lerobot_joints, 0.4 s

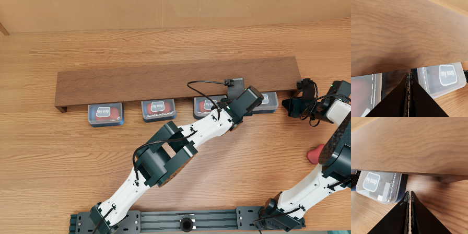R joints -31 114 64 -21 -38 -31, 389 -375 32, 54 39 -75, 19 -92 -34, 0. L joints -53 138 103 -15 -16 -48, 400 -203 38, 59 -32 -74, -10 -94 33, 0. Camera 20 36 903, 35 -1 -94, -3 -100 -1
{"right_j1.pos": -31.5, "right_j2.pos": 114.5, "right_j3.pos": 63.8, "right_j4.pos": -21.3, "right_j5.pos": -38.5, "right_j6.pos": -30.5, "right_grip.pos": 0, "left_j1.pos": -52.9, "left_j2.pos": 138.2, "left_j3.pos": 102.9, "left_j4.pos": -14.5, "left_j5.pos": -16.1, "left_j6.pos": -48.3, "left_grip.pos": 0}

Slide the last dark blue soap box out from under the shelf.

{"right_j1.pos": -26.4, "right_j2.pos": 114.1, "right_j3.pos": 61.9, "right_j4.pos": -18.3, "right_j5.pos": -40.2, "right_j6.pos": -25.1, "right_grip.pos": 0, "left_j1.pos": -55.4, "left_j2.pos": 141.6, "left_j3.pos": 108.7, "left_j4.pos": -13.4, "left_j5.pos": -10.8, "left_j6.pos": -46.6, "left_grip.pos": 0}
